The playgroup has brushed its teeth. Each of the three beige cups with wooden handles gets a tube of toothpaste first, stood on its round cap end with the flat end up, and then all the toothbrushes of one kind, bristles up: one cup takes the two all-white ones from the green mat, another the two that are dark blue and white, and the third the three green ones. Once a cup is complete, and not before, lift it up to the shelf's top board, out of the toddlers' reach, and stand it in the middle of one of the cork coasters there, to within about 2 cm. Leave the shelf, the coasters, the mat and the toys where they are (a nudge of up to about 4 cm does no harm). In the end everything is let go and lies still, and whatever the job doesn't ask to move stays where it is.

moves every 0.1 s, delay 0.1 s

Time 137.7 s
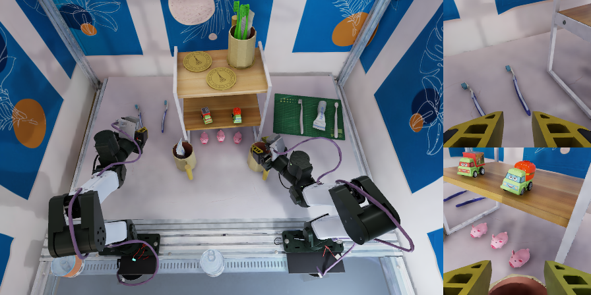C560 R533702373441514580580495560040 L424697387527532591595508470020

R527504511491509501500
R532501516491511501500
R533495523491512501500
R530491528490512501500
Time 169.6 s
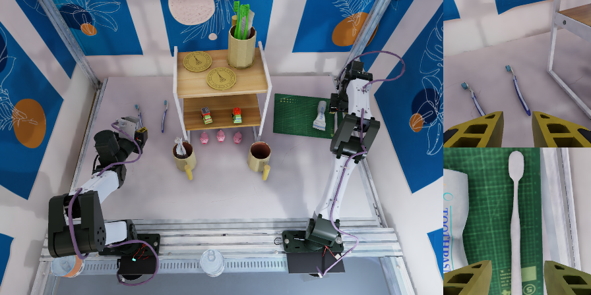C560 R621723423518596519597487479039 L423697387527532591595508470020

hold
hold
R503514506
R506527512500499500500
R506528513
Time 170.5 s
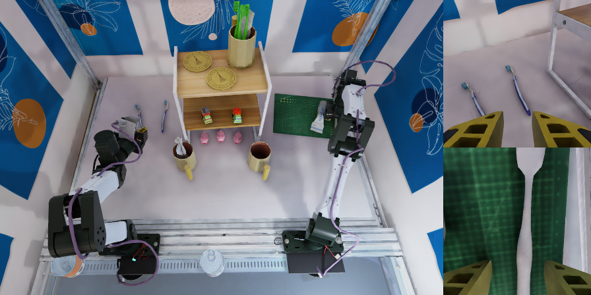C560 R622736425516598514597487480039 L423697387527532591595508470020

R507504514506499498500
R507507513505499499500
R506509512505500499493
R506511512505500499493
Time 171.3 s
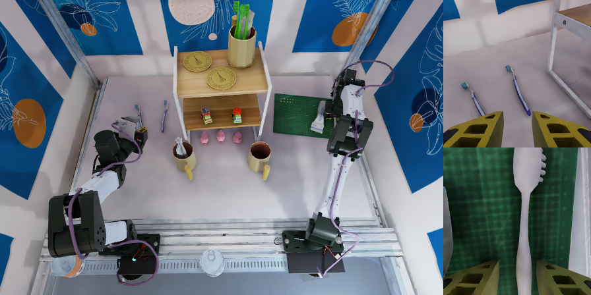C560 R621737426515598516597488481027 L423697387527532591595508470020

R510510510504501497500
R510510510504501497500
R510510510504501497473
R510510510504500497473
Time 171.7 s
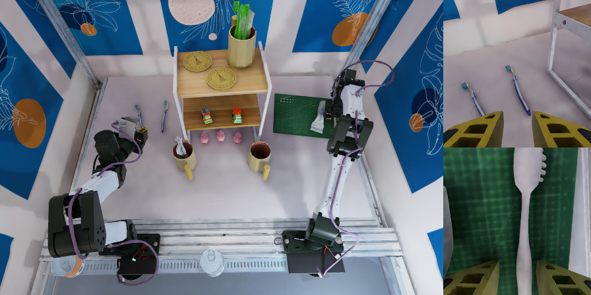C560 R621737426515597516597488481011 L423697387527532591595508470020

R510509508504501497490
R509509508503501498491
R509509508503501498491
R510495508503501498491
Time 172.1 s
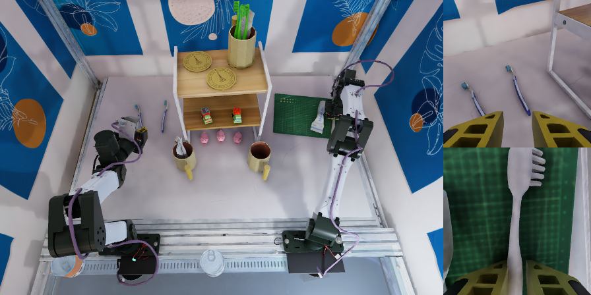C560 R621737426515597517597488481011 L423697387527532591595508470020

R510482508503501498491
R510482508503501498491
R506484502
R502487496
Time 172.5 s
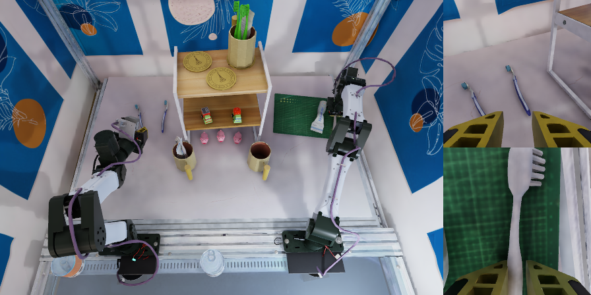C560 R624735430517596520597487479011 L423697387527532591595508470020

R500490496
R500490497
R500489498
R501491499
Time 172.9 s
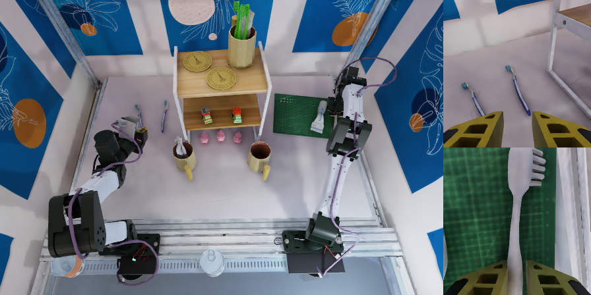C560 R623735429517597519597487480011 L423697387527532591595508470020

R501492499
R501493500
R501495501
R500495501
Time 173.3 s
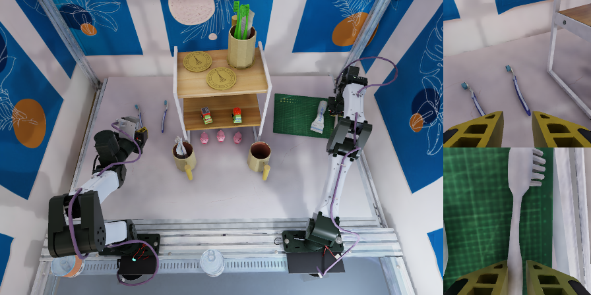C560 R624734428517597518597487479011 L423697387527532591595508470020

R500496502
hold
R492480497503498501491
R484461494505496502491
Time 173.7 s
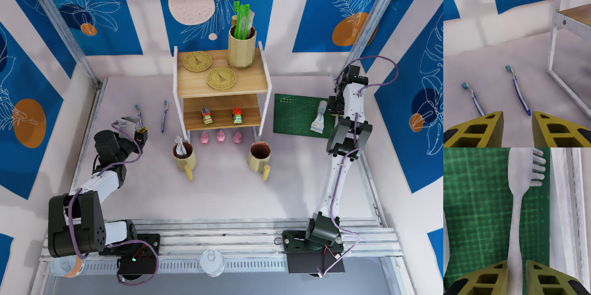C560 R623733428517597518597487480011 L423697387527532591595508470020

R476440489509495503491
R473416497516494502491
R479427505517495501491
R474433505517495502491
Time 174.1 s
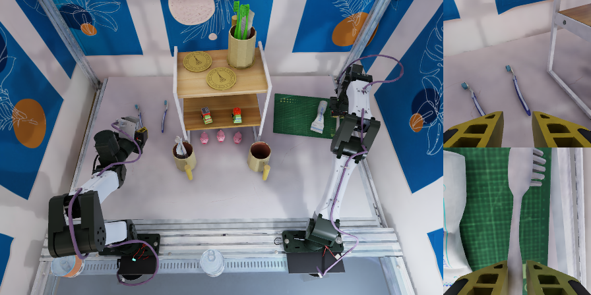C560 R620718421515597521598489482011 L423697387527532591595508470020

R466445498514494504491
R458446488513493505491
R455435487516493504491
R453427488519493504491
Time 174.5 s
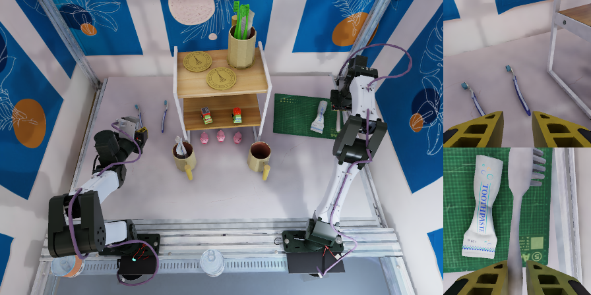C560 R611705415512596527599492486011 L423697387527532591595508470020

R452427489521493504491
R451434487520494505491
R449440485518494505491
R448443484518495506491
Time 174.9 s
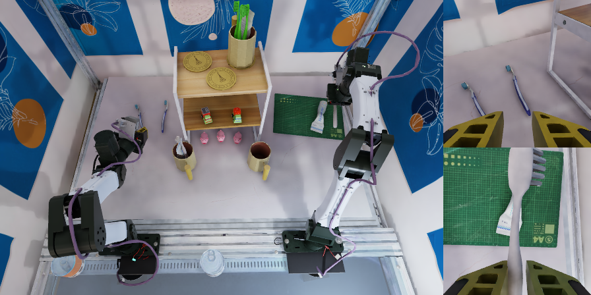C560 R598685408508591541600494492011 L423697387527532591595508470020

R447444483519494506491
R446446480519494507491
R446445479520494507491
R445446478520494508491
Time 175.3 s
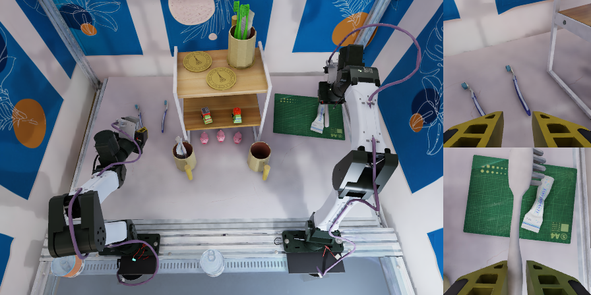C560 R583671400503585553600497499011 L423697387527532591595508470020

R445448477520493509491
R445451476520493509491
R446453474520492509491
R450458477519493509491
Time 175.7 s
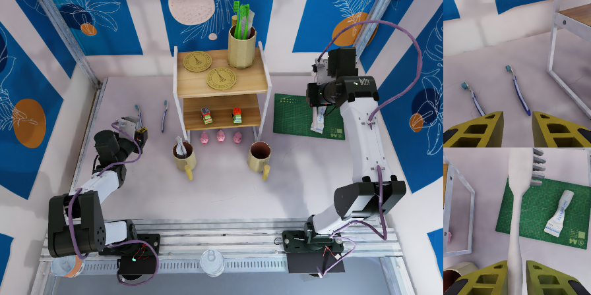C560 R566658390493577564600501510011 L423697387527532591595508470020

R457462481518494509491
R462465484518495509491
R476474493514498508491
R474474492515498508491
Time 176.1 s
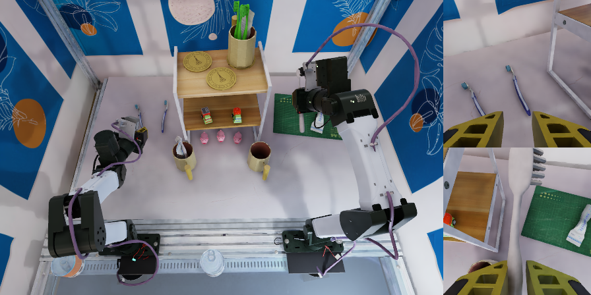C560 R554651381483569570598504520011 L423697387527532591595508470020

R470473491516497509491
R461471485518494510491
R472471490517497509491
R472471493518497510491
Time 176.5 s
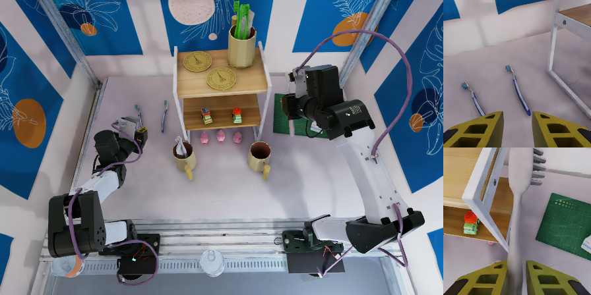C560 R544648376475563574596506527011 L423697387527532591595508470020

R468473494518497511491
R458476491519494513491
R454476492520494514491
R455476495521496515491
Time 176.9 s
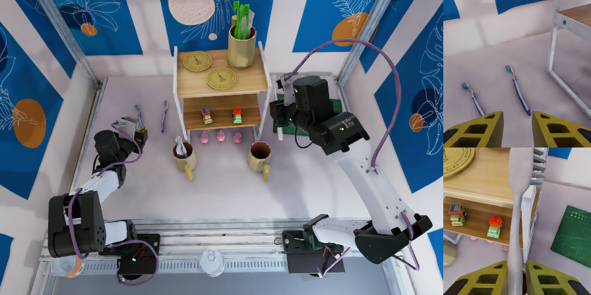C560 R533648371467555576593506536011 L423697387527532591595508470020

R454476498521496516491
R455479501520497517491
R456480502520498518491
R456480502519498519491
